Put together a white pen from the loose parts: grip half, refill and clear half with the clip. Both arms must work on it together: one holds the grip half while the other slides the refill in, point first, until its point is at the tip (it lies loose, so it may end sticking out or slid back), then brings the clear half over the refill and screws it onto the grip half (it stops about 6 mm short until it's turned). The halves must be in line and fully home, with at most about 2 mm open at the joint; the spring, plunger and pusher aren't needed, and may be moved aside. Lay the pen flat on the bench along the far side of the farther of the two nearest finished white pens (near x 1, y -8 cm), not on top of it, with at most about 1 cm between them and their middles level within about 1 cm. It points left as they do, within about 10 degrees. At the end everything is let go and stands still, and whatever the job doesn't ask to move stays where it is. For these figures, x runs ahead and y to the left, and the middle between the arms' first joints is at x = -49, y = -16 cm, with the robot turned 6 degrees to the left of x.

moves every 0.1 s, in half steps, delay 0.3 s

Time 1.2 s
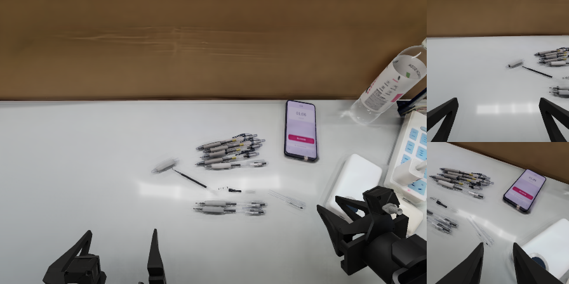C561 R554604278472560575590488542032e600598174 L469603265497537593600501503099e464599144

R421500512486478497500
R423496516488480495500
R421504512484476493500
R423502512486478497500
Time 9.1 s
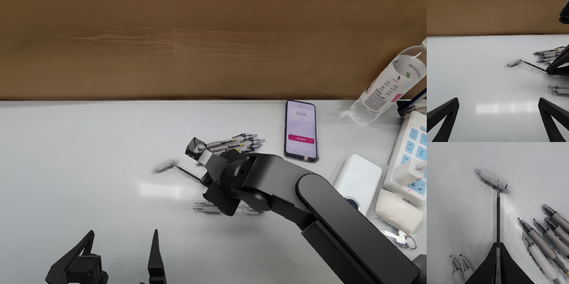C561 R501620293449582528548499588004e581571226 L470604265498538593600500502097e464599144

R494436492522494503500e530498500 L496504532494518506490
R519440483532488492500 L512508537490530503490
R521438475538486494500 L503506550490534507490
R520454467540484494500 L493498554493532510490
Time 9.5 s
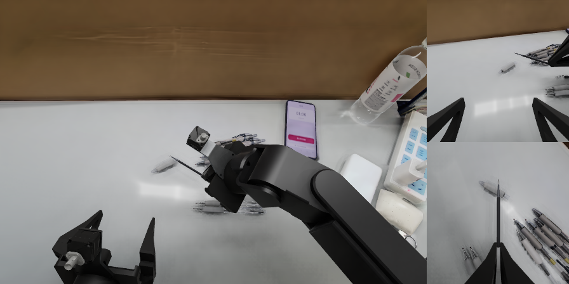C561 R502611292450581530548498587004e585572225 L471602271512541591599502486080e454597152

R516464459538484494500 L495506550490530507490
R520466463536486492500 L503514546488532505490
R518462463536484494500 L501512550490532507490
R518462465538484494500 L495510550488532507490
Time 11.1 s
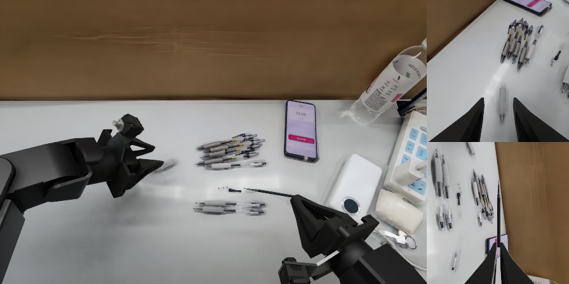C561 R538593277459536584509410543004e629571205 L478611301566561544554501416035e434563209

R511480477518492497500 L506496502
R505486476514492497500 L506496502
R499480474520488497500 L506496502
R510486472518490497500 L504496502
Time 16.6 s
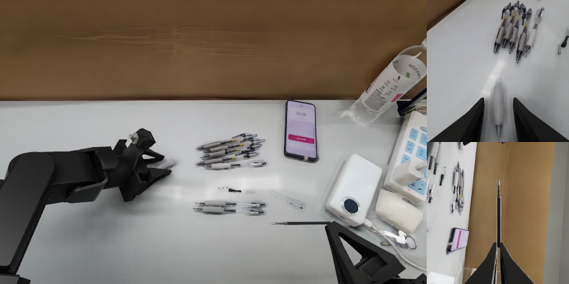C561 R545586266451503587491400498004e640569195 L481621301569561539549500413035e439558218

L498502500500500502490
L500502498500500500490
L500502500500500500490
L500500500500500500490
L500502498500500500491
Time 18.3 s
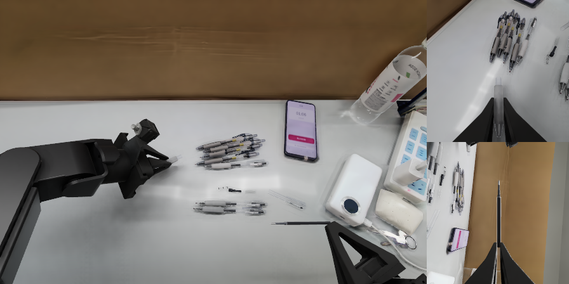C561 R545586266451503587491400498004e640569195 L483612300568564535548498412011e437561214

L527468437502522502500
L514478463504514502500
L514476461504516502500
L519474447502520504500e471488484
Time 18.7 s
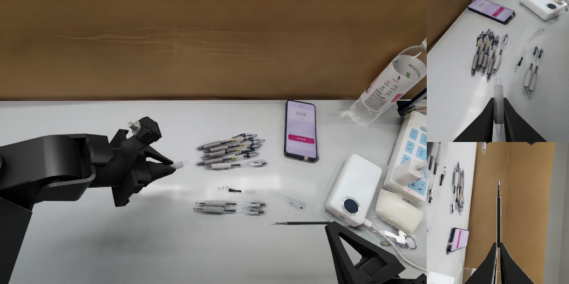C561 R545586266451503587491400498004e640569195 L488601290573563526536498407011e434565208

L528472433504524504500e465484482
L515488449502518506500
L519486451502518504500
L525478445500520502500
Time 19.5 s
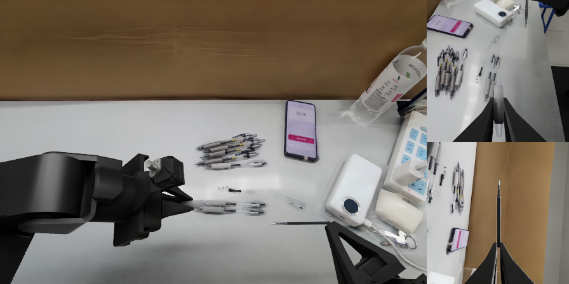C561 R545586266451503587491400498004e640569195 L497591271576564509512500401011e428563204

L527492479502508500500e496490504
L525494481502508500500e496490504
L513496487502506504500
L504488496
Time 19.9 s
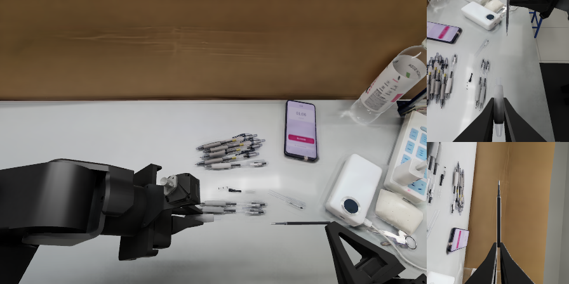C561 R545586266451503587491400498004e640569195 L501590267576565504506500400011e427562203

L506488500
L510488501
L516490501
L518488501
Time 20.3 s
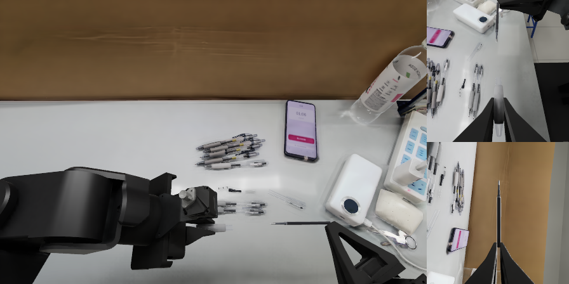C561 R545586266451503587491400498004e640569195 L504590264576565502503499400011e427562204

L510490501
L510490501
L510488501
L510488501
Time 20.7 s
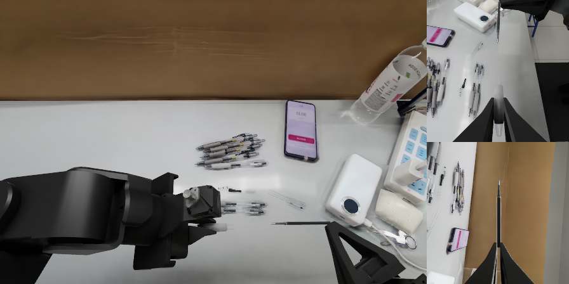C561 R545586266451503587491400498004e640569195 L505591264575566503504499400011e427562204

L508488500
L508490500
L506492500
L504496500
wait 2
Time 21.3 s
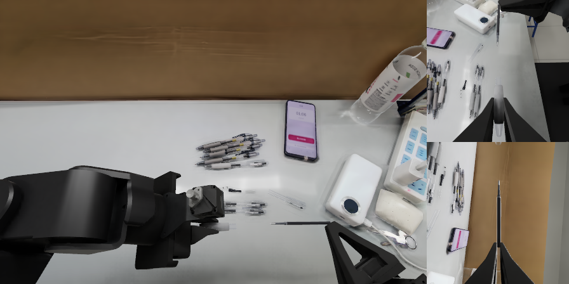C561 R545586266451503587491400498004e640569195 L505590264575566503504500400011e427562204

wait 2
R496500500
R492502500500498502500
R480504499
R472508500500496502500
R468506500
R474504505
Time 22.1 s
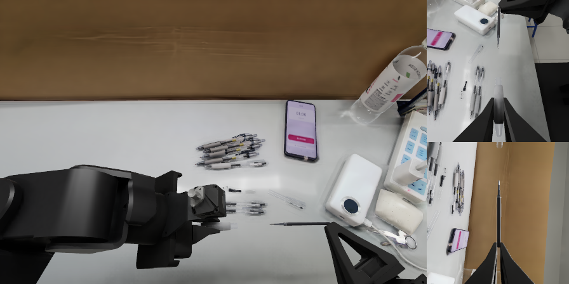C561 R545586265450503587491400498004e640569195 L506589264575566503503500400011e427562204

R474498507
R474496507
R482500505
R486498505
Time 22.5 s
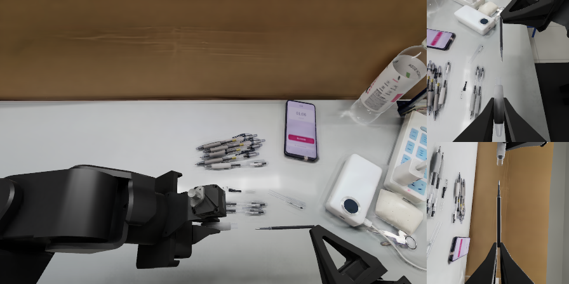C561 R539587265448503585493400499004e636572197 L506589264575566503503500400011e427562204

R486500505
R482498505
R484498505
R488498505
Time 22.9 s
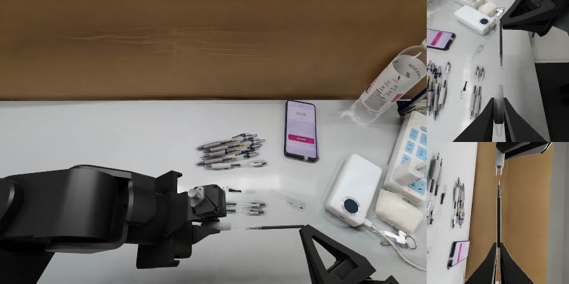C561 R536587265448503585493400499004e633573198 L506589264575566503503500400011e427562205

R490498505
R492498506
R494498506
R498498506
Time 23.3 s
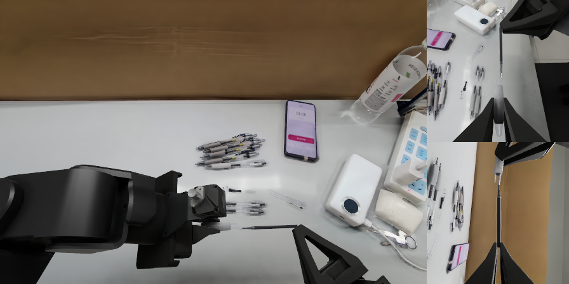C561 R534587265448503585493400499004e632574199 L506589264575566503503500400011e427562205

R498500504
R498498504
R498500504
R498498504
hold
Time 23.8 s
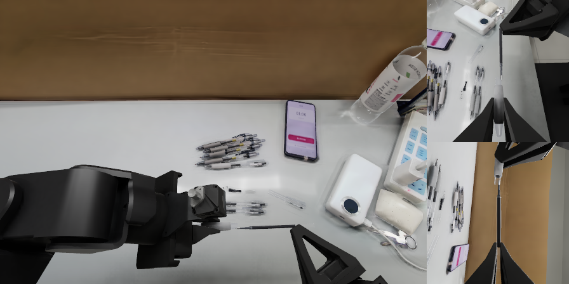C561 R533587265448503585493400499004e631574199 L506589264575566503503500400011e427562205

hold
hold
hold
R498502502
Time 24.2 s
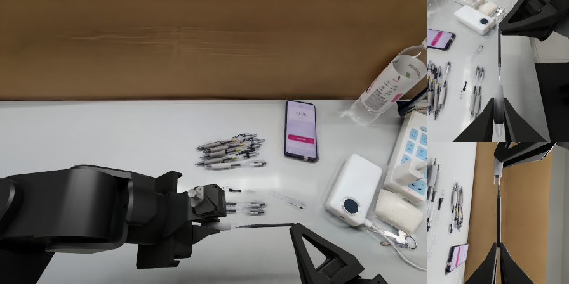C561 R533587265448502586493400498004e630574199 L506589264575566503503500400011e427562205

R494504502
R488504501
R486502499
R486500499
R490500499
R494500502
hold
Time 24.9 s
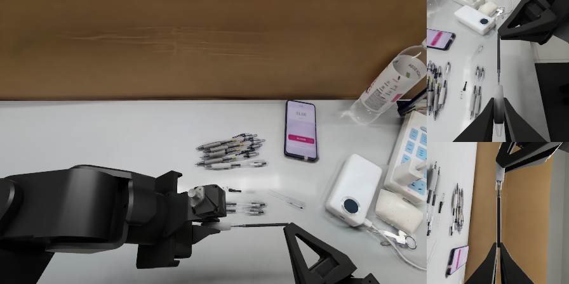C561 R530588265448503586492400498004e629575200 L506589264575566503503500400011e427562205

hold
hold
hold
R498502500
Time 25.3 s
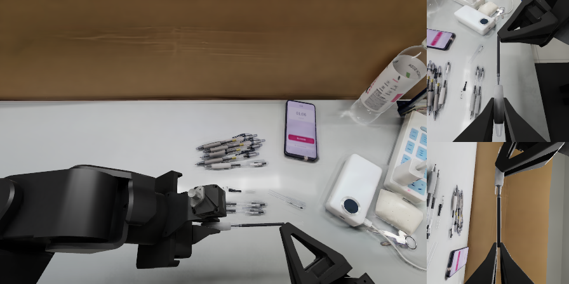C561 R529588265448502586493400498004e627576200 L506589264575566503503500400011e427562205

R496506500
R490510499
R488514497
R486512497
R488512497
R486510497
R486510497
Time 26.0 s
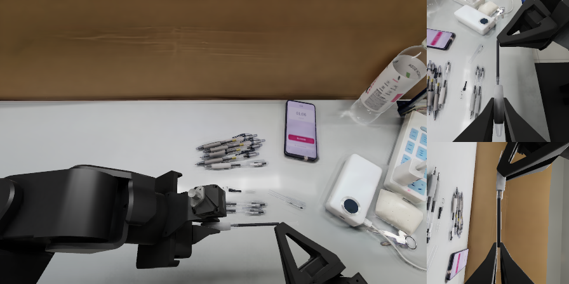C561 R527588265448502586493400498004e626577201 L506589264575566503503500400011e427562205

R492510498
R492510500
R490510499
R490510499
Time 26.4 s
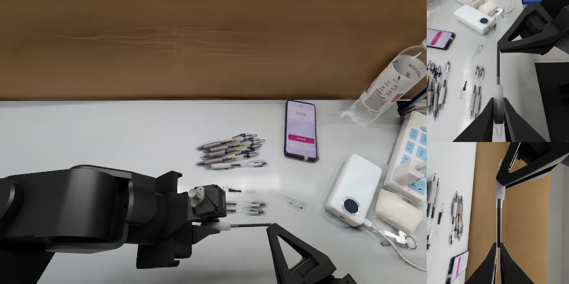C561 R525589265448501586494400498004e623578201 L506589264575566503503500400011e427562205

R494510498
R494510498
R496510498
R498510500
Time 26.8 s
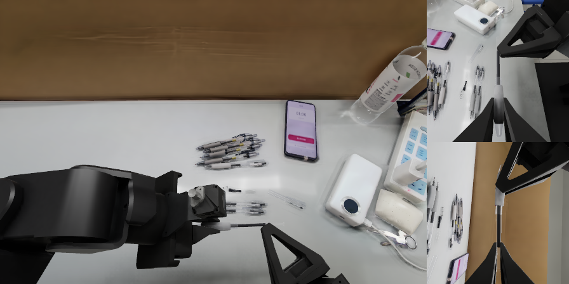C561 R523589265448501586494400498004e622579202 L506589264575566503503500400011e427562205

R502510500
R502510500
R502510500
R502510498
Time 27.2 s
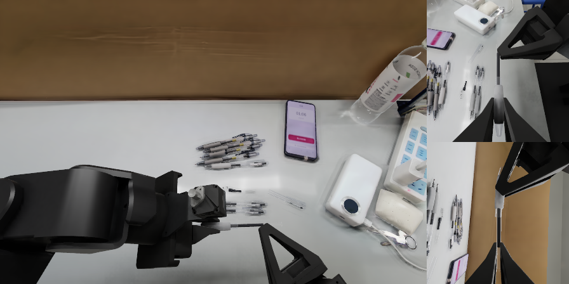C561 R522589265448501586493400498004e621579202 L506590264575566503503500400011e427562205

R502510500
R502510498
R502508500
R502506500
R502506500
R502506500
R502504500
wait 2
R498502500500500502500
R496500500
R492500500500500504500
R486496499500500506500
R482496499500500506500
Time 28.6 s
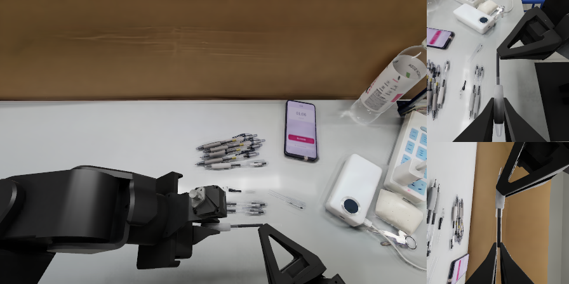C561 R522589265448502586493400498004e621579202 L506590264575567502503500400011e427562205

R480496497
R486496497
R488494497
R486494497500498506500
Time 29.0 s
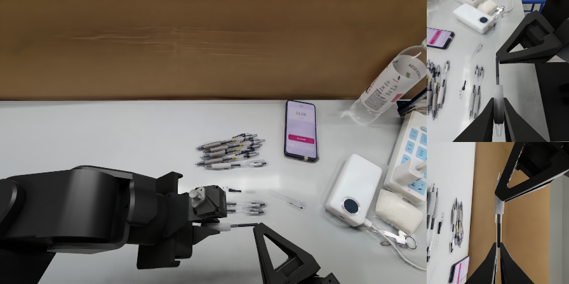C561 R520589265448501585495400498004e619580202 L506590264575567502503500400011e427562205

R486494497
R488494497
R490494495
R492494496
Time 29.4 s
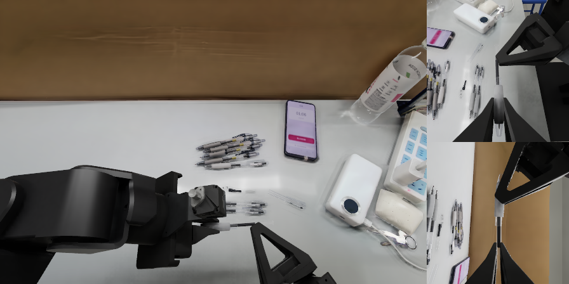C561 R519589266448500586496400498004e618580203 L506590264575567503504500400011e427562205

R494494496
R494494496
R494494496
R496494498
R496494498
R496494498
R496494498
R498494498
R498496498
R498496498
R498496498
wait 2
R500500500500500500529
R500500500500500500529
R504500502500502498519 L496502502
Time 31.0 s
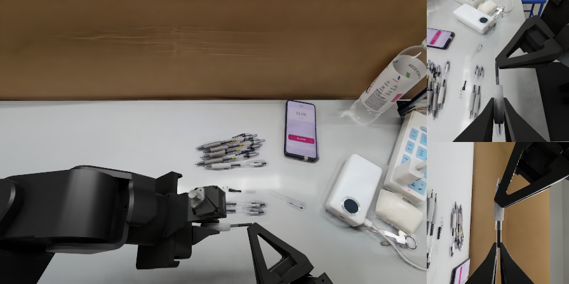C561 R518589265448500585497400498004e617581202 L506590264575567502503500400011e427562205

R508502502 L488506503
R506500502 L486506503
R506500502 L490506503
R506500502 L494504502
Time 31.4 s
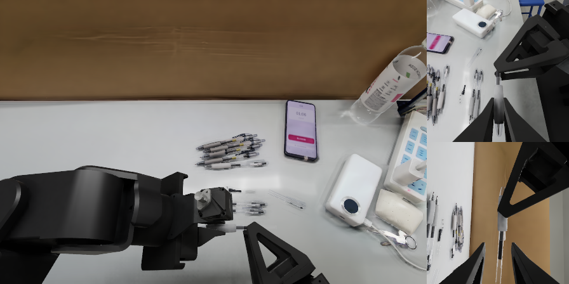C561 R517589265448500585497400499031e617581202 L508589264576565502502501400011e428562205

R516500501 L494504502
R526498501 L496504502
R556500503 L498502502
R580506504
R562508505
R545510512484506503500
R533508518469506510500
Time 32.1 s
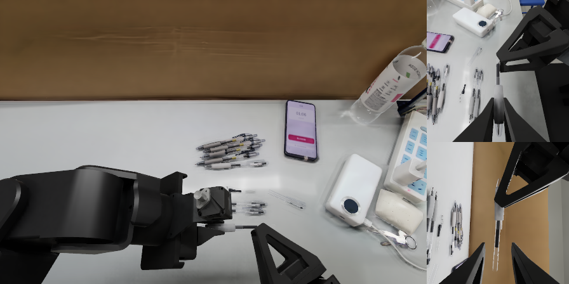C561 R522589265447500585498400498031e621580202 L507589264575566502502500400011e428562205

R527502519467506510500
R527504523467508510500
R521500527469508510500
R516496529469508510500
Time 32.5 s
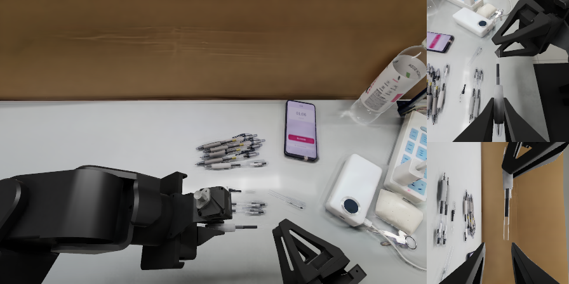C561 R529593266449512585502401515031e627577200 L507589264575566502502500400011e428562205

R512492533469508510500
R510492533469506510500
R510494533469506510500
R510496535469508510500e489498513
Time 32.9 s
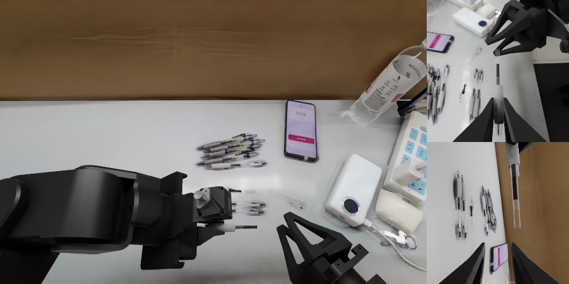C561 R533597269452532581510410542031e628576200 L507589264575566502502500400011e428562205

R508498534469510510500e485502513
R504504534465510512500
R506504536467508512500
R510502541467510510500
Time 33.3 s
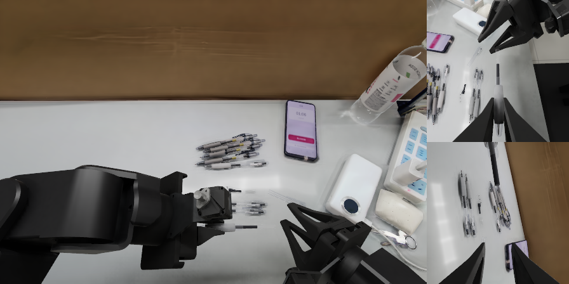C561 R535598272451549572518425563031e628574203 L507589264575566502502500400011e428562205

R512508539465510510500
R508508538467510510500
R508512536465510510500
R508514534463510510500
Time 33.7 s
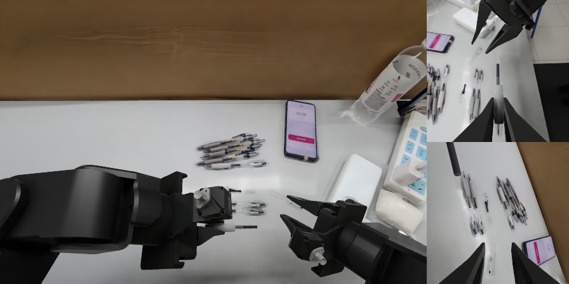C561 R535600276449563559527447580031e625574206 L507589264575566502502500400011e428562205

R510516537465510510500
R510520537465510510500
R510524533470508506500
R506524528478508505500
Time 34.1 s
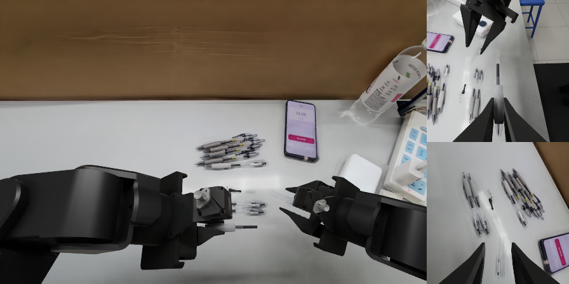C561 R536603280446573543534472590031e623572210 L507589264575566502502500400011e428562205

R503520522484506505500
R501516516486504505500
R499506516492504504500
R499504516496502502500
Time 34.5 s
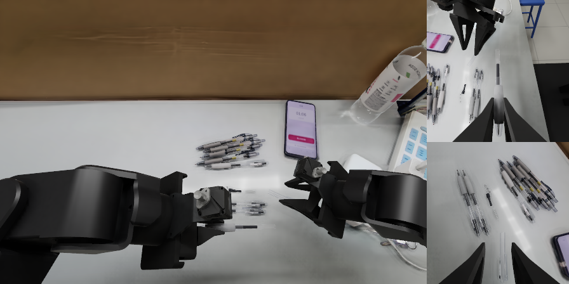C561 R538608283444577531539491592031e620571214 L507589264575566502502500400011e428562205

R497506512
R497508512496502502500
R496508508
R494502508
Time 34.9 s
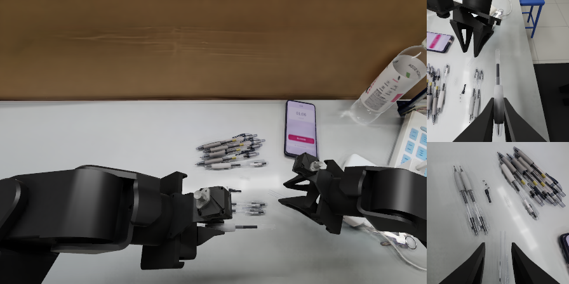C561 R539611284444578527540497592031e619570215 L507589264575566502502500400011e428562205

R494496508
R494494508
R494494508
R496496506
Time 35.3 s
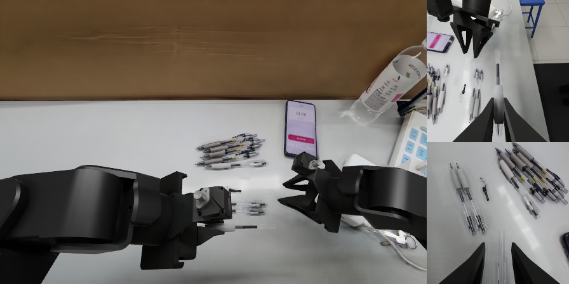C561 R539613285444578526541499591031e618570215 L507589264575566502502500400011e428562205

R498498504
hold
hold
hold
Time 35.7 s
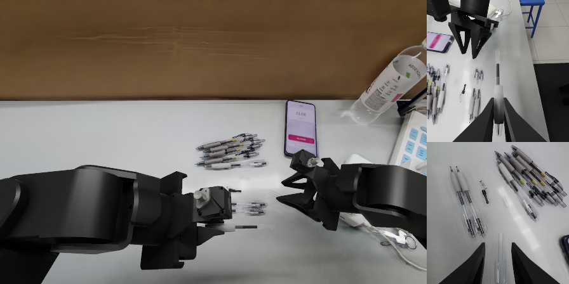C561 R538612285443578526541499591031e617570216 L507589264575566502502500400011e428562205

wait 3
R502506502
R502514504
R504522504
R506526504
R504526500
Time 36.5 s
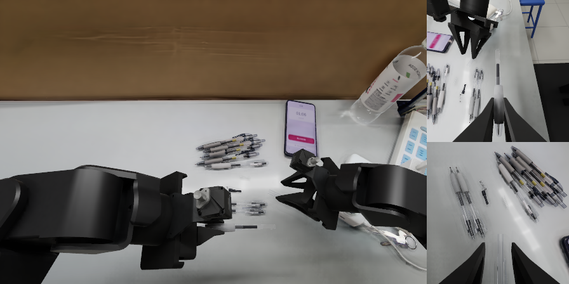C561 R538612286443578526541499591031e617570216 L507589264575566502502500400011e428562205

R502524498
R500520498
R500520496
R502516496
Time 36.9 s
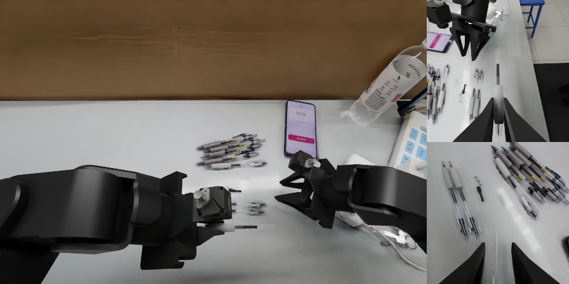C561 R539616287443577526541499591031e616570216 L507589264575566502502500400011e428562205

R502516496
R502518496
R500520494
R500518494
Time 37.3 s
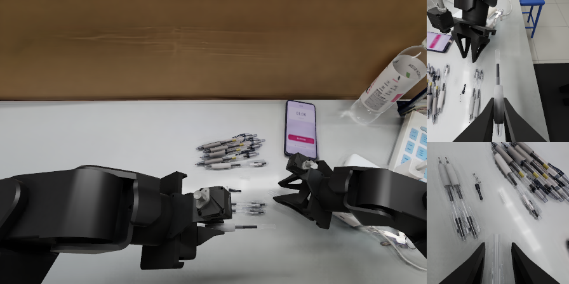C561 R539618287442577527541499591031e616571217 L507589264575566502502500400011e428562205

R500514494
R502510494
R500508494
R500508494
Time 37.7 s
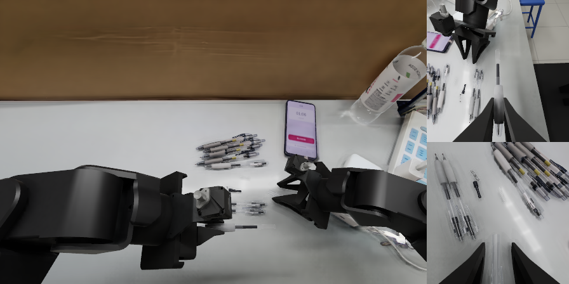C561 R539620287443577527541499591031e615571217 L507589264575566502502500400011e428562205

R500506496
R500504496
R500504498
R500504498
R500504498
R500504498
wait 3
R500500498500500500495
R500500500500500500495
R500498500500500500490
R500498500500502500490
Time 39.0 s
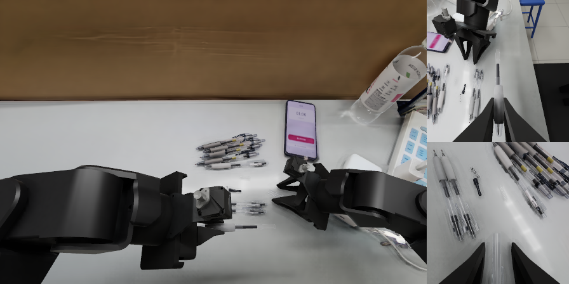C561 R539621287443578526541499591031e615571217 L507589264575566502502500400011e428562205

R500498500500500502490
R500498500500500502491
R502498500500502500492
R502498500500500500495
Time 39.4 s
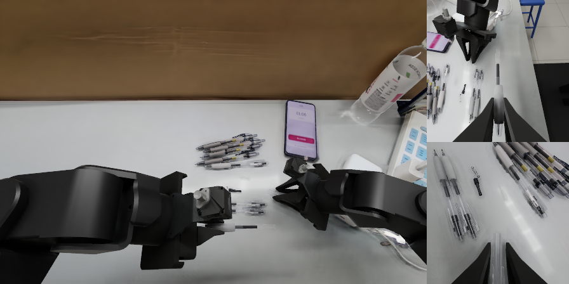C561 R539621287443578526541499591016e615571217 L507589264575566502502500400011e428562205

R500500498500500500495
R502502500500502500495
R502500498500500500495
R502492498500500500505
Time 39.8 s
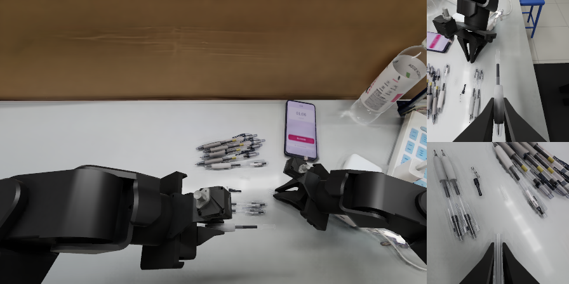C561 R539621287443578526541499591009e615571217 L507589264575566502502500400011e428562205

R502480498
R502450500
R502422506
R504410506520498501500
R514416503534498500500
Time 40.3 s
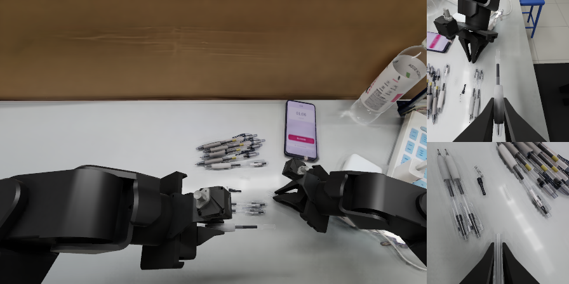C561 R538620285444579524541501591009e616571216 L507589264575566502502500400011e428562205

R516436493540496498500
R513462481540494496500
R509474476538494498500
R509474478540494498500
